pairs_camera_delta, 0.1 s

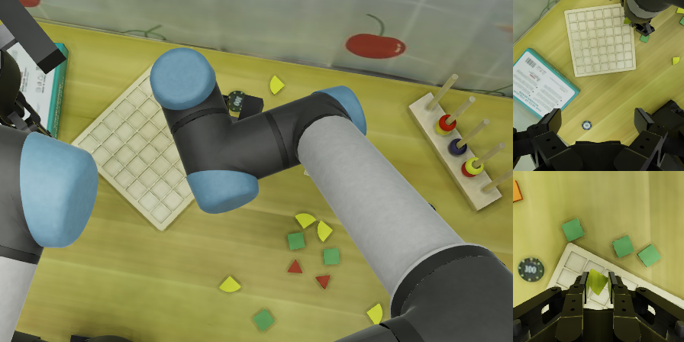R -65 -38 991, 8 25 96, -27 94 -22, 22. L -271 -63 714, 2 23 97, 64 74 -19, 85. Camera 1012, 0 -23 -97

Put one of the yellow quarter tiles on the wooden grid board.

R: position x=-57 y=-54 z=+26 rotation rx=+0.0 ry=-0.5 rz=-2.1 grip=-10 | L: position x=+0 y=+0 z=+0
